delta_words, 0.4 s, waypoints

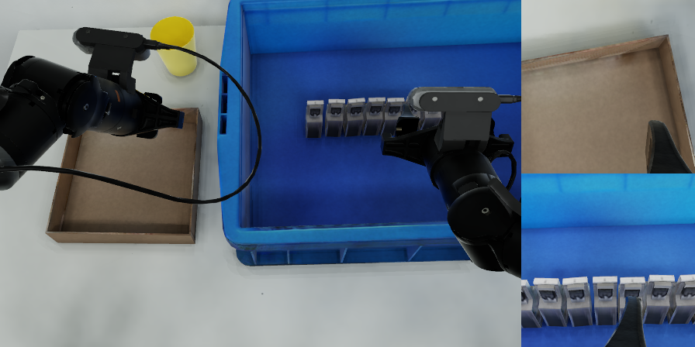R 186 546 351, 4 47 88, 100 1 -5, 60. L -189 548 366, 8 88 46, 98 1 -20, 27. Camera 715, -6 89 45, 100 6 0

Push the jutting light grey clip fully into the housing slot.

R right 12 up 5 near 6 ccw 1 open 1 L right 0 open 1
